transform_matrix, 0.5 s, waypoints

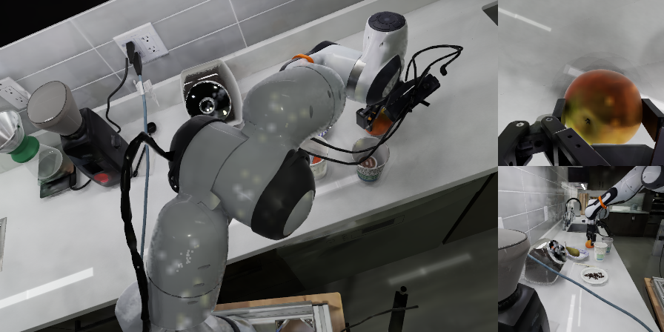R 528 -457 39, 0 -1 -100, -56 83 -1, 75. Camera -46 -298 925, 48 20 -85, -5 -97 -26
matrix: -0.828 -0.560 0.002 0.528 -0.560 0.828 -0.006 -0.457 0.001 -0.006 -1.000 0.039; gripper: 0.075

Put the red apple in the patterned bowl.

matrix: -0.845 -0.535 0.001 0.535 -0.535 0.845 0.000 -0.399 -0.001 -0.001 -1.000 0.090; gripper: 0.055
